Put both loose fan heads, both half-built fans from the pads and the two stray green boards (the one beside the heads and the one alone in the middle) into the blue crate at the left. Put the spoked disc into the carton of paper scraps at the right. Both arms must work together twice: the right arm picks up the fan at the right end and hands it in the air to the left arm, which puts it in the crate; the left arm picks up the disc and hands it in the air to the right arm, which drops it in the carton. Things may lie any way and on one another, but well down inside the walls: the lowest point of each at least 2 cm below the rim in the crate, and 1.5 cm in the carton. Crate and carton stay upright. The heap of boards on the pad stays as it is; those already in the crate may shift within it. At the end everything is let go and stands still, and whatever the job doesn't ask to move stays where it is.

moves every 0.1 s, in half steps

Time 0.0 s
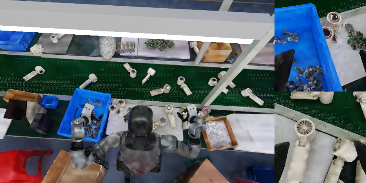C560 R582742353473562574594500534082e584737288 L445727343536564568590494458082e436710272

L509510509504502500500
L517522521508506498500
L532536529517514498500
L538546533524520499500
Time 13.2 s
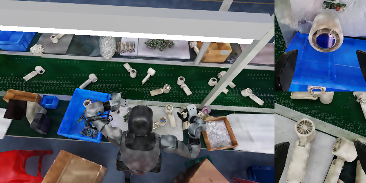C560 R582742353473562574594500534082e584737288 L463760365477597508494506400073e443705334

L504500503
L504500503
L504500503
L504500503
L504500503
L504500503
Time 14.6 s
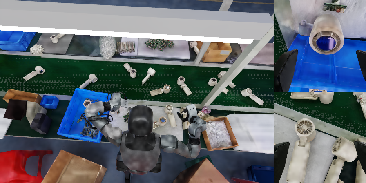C560 R582742353473562574594500534082e584737288 L464762365478597508492506401073e443706334

L493544503
L492546506
L492538506
L494528505
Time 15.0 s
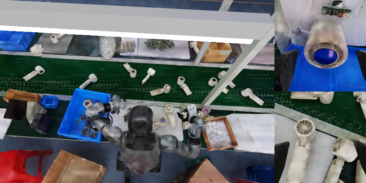C560 R582742353473562574594500534082e584737288 L462769366477597508492506401073e443710335

L497514504502500499460
L499506503500500500460
L501502502500500500460
L500502500500500500460
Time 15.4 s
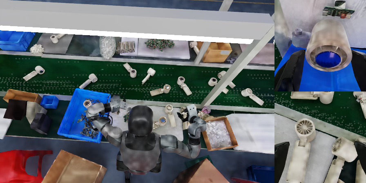C560 R582742353473562574594500534082e584737288 L462770366477597508493507401055e443711335

L500500500500500500460
L500500500500500500460
L512478501500506496490
L523456502502512490490
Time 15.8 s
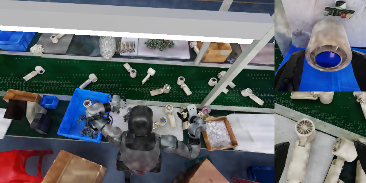C560 R582742353473562574594500534082e584737288 L463768367479597510492508401055e442710334

L537420513507524477490
L547400520509532467490
L544390528514538460490
L537394527518540458490
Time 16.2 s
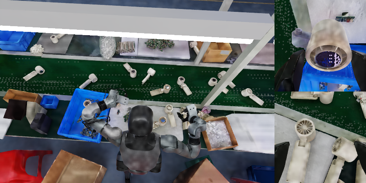C560 R582742353473562574594500534082e584737288 L469751371500598518477518404055e439704328

L507402523523536465490
L489408519526536470490
L454426506526530485490
L430440498527526496490
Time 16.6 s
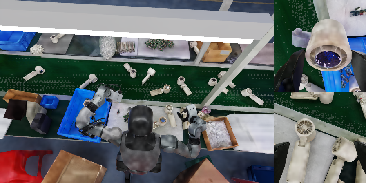C560 R582742353473562574594500534082e584737288 L464736373518593531464536414055e434701318

L404470486520522510490
L394492478514520520490
L390526480500522529490
L394552482490524529490
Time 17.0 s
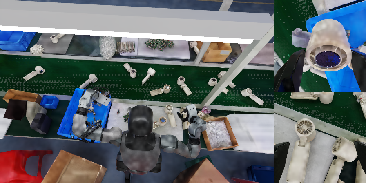C560 R582742353473562574594500534082e584737288 L445736370511593535450536421055e432701310

L418590491478528524490
L440618496472532516490
L469620500477526507490
L477608498485518501490
